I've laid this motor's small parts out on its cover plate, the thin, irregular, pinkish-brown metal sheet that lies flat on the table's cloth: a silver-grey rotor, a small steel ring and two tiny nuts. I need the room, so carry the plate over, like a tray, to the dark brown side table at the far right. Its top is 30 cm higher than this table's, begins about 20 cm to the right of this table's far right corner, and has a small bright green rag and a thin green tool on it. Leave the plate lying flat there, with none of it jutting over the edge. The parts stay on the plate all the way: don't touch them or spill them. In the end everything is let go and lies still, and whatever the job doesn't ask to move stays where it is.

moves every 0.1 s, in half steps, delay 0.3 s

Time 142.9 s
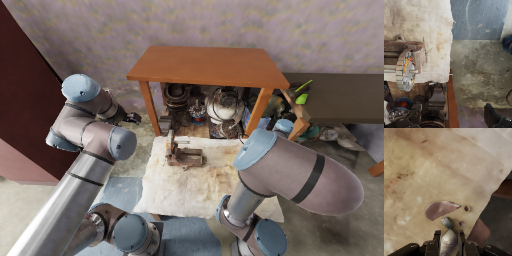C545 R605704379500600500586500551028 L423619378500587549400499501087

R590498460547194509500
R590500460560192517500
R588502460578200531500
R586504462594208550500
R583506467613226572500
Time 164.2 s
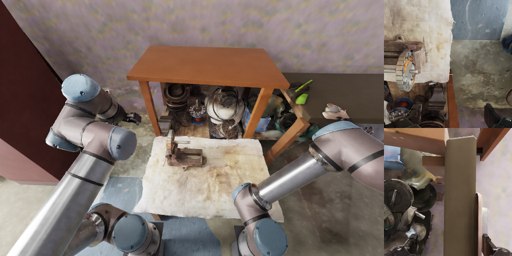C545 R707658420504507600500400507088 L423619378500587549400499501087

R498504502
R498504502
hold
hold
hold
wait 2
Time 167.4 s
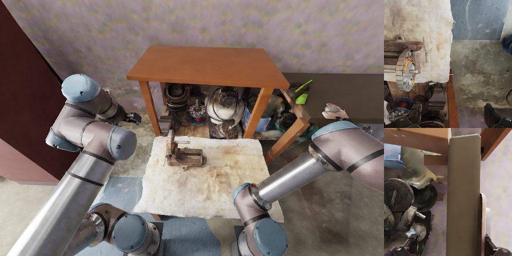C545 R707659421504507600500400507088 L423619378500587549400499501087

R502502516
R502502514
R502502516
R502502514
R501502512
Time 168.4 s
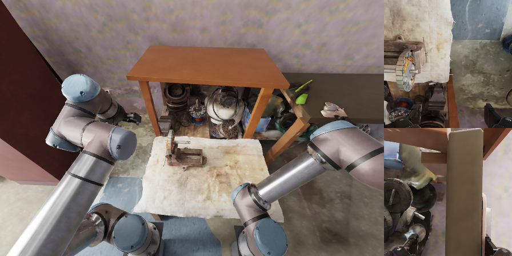C545 R707659425504507600500400507088 L423619378500587549400499501087

R501502508
R501502508
R501502506
R500502504
hold
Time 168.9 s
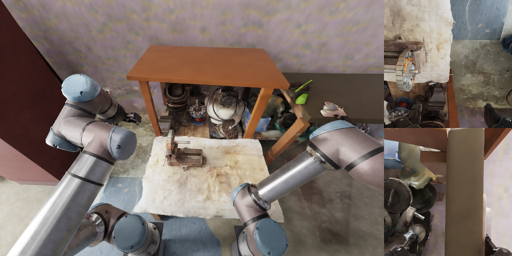C545 R707659426504507600500400507088 L423619378500587549400499501087

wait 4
R500500502
hold
R500496502
R500494502
R500492500
R500488500
R500486500
R502484500
R502482498
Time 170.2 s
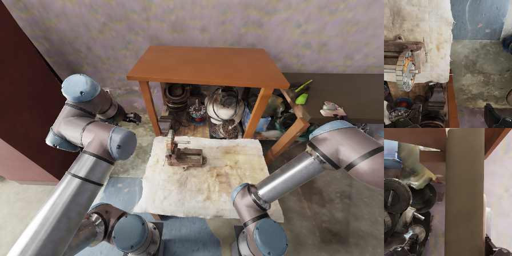C545 R707659427504507600501400507088 L423619378500587549400499501087

R500478480
R500476462
R497476424
R496482390
R496484372
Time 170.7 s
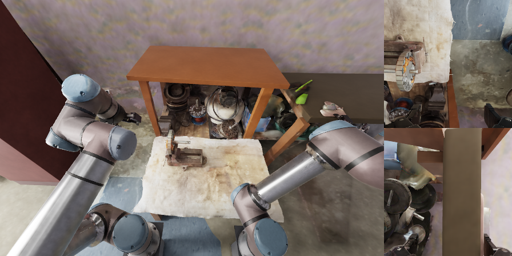C545 R707657426504507600501400507088 L423619378500587549400499501087

R494488362
R495490384
R496490408
R497492440
R498492464
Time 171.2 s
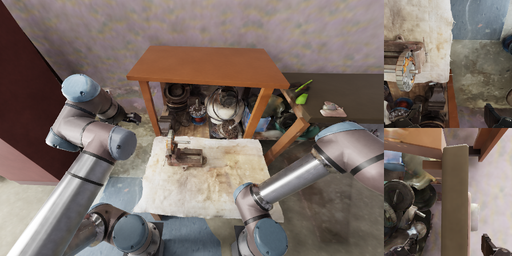C545 R706656409504507600501400507088 L423619378500587549400499501087

R500492480
R499492490
R499492494
R500494498
R500496500
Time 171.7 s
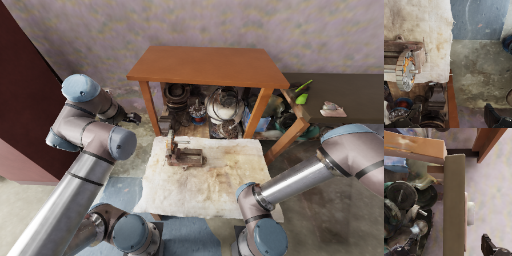C545 R706656402504507600501400507088 L423619378500587549400499501087

hold
hold
hold
hold
hold
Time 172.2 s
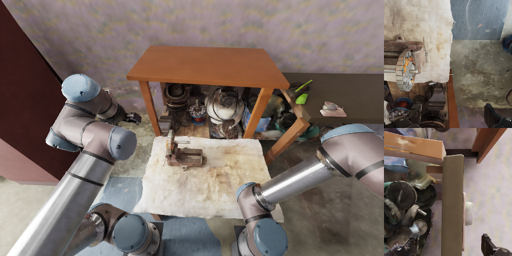C545 R706655402504507600500400507088 L423619378500587549400499501087

hold
hold
hold
hold
hold
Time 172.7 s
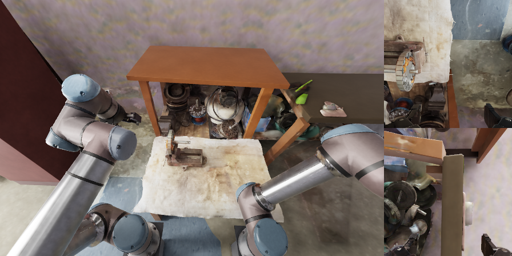C545 R706655402504507600500400507088 L423619378500587549400499501087

hold
hold
hold
hold
hold
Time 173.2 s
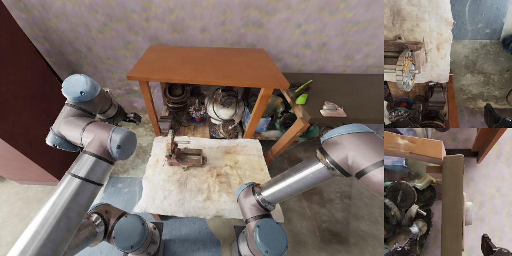C545 R706655402504507600500400507088 L423619378500587549400499501087

done
